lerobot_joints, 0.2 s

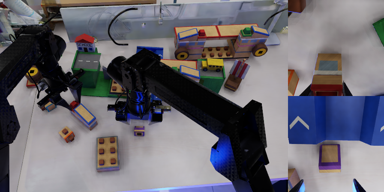R joints 42 131 121 -78 1 44, 339 -2 72, 0 0 -100, -4 -100 0, 50. L joints -7 135 121 -85 16 -54, 412 206 48, -22 -26 -94, 75 -66 0, 31. Camera -2 0 710, 56 -2 -83, -2 -100 1
{"right_j1.pos": 41.6, "right_j2.pos": 131.4, "right_j3.pos": 120.8, "right_j4.pos": -77.6, "right_j5.pos": 1.1, "right_j6.pos": 44.5, "right_grip.pos": 57, "left_j1.pos": -7.0, "left_j2.pos": 135.3, "left_j3.pos": 121.1, "left_j4.pos": -84.7, "left_j5.pos": 15.8, "left_j6.pos": -53.7, "left_grip.pos": 35}

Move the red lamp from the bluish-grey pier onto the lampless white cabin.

{"right_j1.pos": 41.6, "right_j2.pos": 131.4, "right_j3.pos": 120.8, "right_j4.pos": -77.6, "right_j5.pos": 1.1, "right_j6.pos": 44.5, "right_grip.pos": 59, "left_j1.pos": -7.0, "left_j2.pos": 135.8, "left_j3.pos": 120.8, "left_j4.pos": -84.2, "left_j5.pos": 15.3, "left_j6.pos": -53.6, "left_grip.pos": 0}
